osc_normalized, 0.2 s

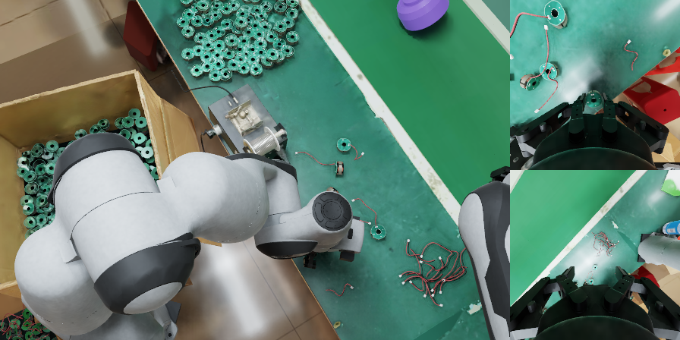R 330 -314 309, 1 1 -100, -100 1 -1, 85. L 261 -36 45, 1 1 -100, -100 -4 -1, 32. Camera 31 42 1192, 31 8 -95, 24 -97 0

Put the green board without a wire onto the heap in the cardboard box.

[0.000, 0.000, 0.000, 0.000, 0.000, 0.000, -1.00, 0.033, 0.083, 0.084, 0.001, -0.005, 0.000, 1.00]
